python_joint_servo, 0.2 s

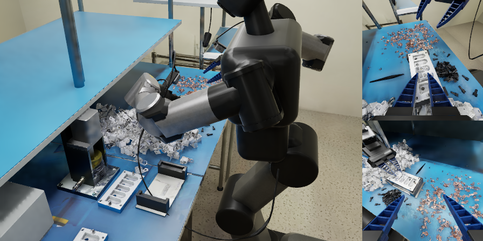R joints 47 -38 -47 -124 74 -59 34, 242 -410 134, 74 33 -59, 40 -92 -2, 102. L joints -69 15 -61 -64 -73 -52 -22, 324 -230 80, -25 -79 -56, -95 30 0, 25. Camera -49 917 755, 26 -81 -54, -95 -30 0
right.servo_j([0.814, -0.662, -0.821, -2.157, 1.288, -1.026, 0.592])
right.gripper.move(0.102)
left.servo_j([-1.201, 0.263, -1.064, -1.114, -1.268, -0.904, -0.384])
left.gripper.move(0.025)

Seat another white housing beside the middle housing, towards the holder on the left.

left.servo_j([-1.203, 0.268, -1.063, -1.121, -1.267, -0.906, -0.387])
left.gripper.move(0.018)
